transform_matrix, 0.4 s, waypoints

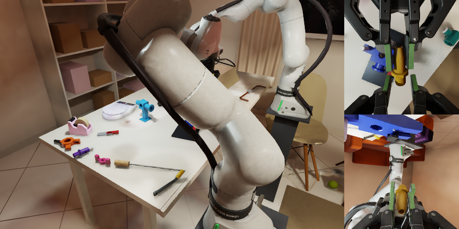R 355 -18 256, -57 74 -36, -76 -64 -11, 19. L 328 14 246, 19 -28 -94, -78 -63 4, 31. Camera -104 936 642, 49 -73 -48, -83 -55 -1
right matrix: 0.310 -0.757 -0.575 0.355 -0.208 -0.644 0.736 -0.018 -0.928 -0.109 -0.357 0.256; gripper: 0.019
left matrix: 0.602 -0.777 0.186 0.328 -0.723 -0.629 -0.285 0.014 0.339 0.037 -0.940 0.246; gripper: 0.031

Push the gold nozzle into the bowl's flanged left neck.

right matrix: 0.310 -0.757 -0.575 0.355 -0.208 -0.644 0.736 -0.018 -0.928 -0.109 -0.357 0.257; gripper: 0.000
left matrix: 0.607 -0.769 0.201 0.331 -0.717 -0.639 -0.277 0.010 0.342 0.024 -0.940 0.246; gripper: 0.032
